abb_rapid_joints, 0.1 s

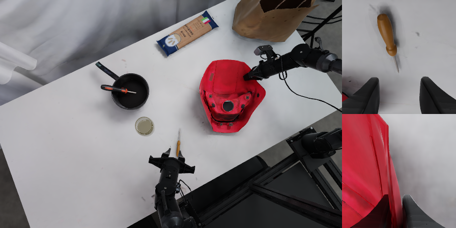R joints -5 105 -54 48 41 -32, 356 -222 71, 25 46 -85, -8 -87 -49, 8. L joints -8 75 -19 -66 23 -84, 232 202 84, 43 -39 -81, 68 74 0, 33. Camera 233 214 896, 17 -9 -98, -49 -87 0
T_ROB_R: MoveAbsJ [-4.6,105.4,-54.2,47.8,40.6,-32.4], vmax, fine, tool0;
T_ROB_R: g_MoveTo 7.5;
T_ROB_L: MoveAbsJ [-7.5,74.9,-19.1,-65.8,22.8,-84.0], vmax, fine, tool0;
T_ROB_L: g_MoveTo 32.6;

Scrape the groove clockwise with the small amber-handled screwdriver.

T_ROB_R: g_MoveTo 0.0;
T_ROB_L: MoveAbsJ [-8.3,74.1,-16.4,-67.9,21.0,-85.8], vmax, fine, tool0;
T_ROB_L: g_MoveTo 32.9;
